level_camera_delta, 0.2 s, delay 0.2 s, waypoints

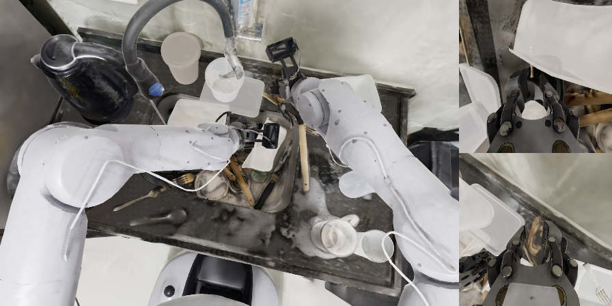R 140 695 414, -28 69 67, 92 -1 39, 33. L 61 801 290, 42 79 44, -5 50 -86, 19. Camera 859, 0 96 26, 100 0 0

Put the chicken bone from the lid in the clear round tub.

R500499501500501501499 L503514506500500500499
